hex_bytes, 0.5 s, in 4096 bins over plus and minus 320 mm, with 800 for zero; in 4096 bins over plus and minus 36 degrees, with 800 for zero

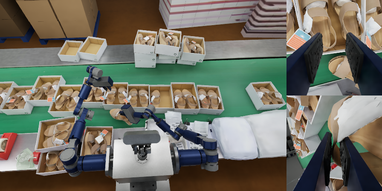R -178 1142 593, -66 63 40, 45 77 -46, 9. L -287 1044 767, 20 96 18, 98 -18 -10, 28. Camera 1300, 0 83 56, 100 -1 0

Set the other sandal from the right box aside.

809847837800800800FFF800800800800800800AE7
